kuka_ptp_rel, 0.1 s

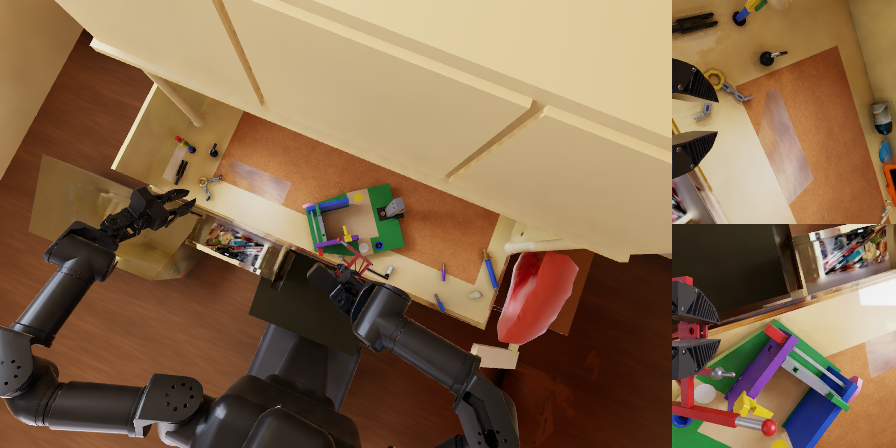R joints 59 -156 -66 -115 -118 48 -19, 391 27 138, 25 30 -92, 93 -32 16, 14. L joints -47 108 -69 -101 73 12 -27, 424 539 119, 65 -28 -71, -45 -89 -6, 27. Camera 413 46 1126, 11 4 -99, 38 -93 0

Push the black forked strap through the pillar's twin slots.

R: GRIP(0.0)
L: PTP_REL {A1 0.01, A2 -0.10, A3 -0.47, A4 0.79, A5 0.30, A6 -0.27, A7 -0.05}
L: GRIP(28.0)
